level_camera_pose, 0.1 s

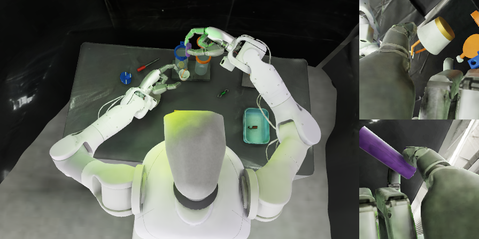R 39 845 522, -92 27 -28, 29 1 -96, 16, tips -44 -82 196, -43 -106 196, -25 -78 96, -5 -81 91, 14 -87 81. L 1 1076 517, 96 22 16, -16 1 99, 58, tips -53 62 199, -53 131 199, -26 76 99, -5 79 94, 13 84 83. Camera 1285, 1 96 29, 100 -1 0
R510711381408527472529501404016t500500500i500500500m500500500r500500500l500500500 L500769379596522516484501599058t500500500i500500500m500500500r500500500l500500500

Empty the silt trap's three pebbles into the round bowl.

R514711384405526481520501402000 L494768379596522516484501599060t500501500i500499500
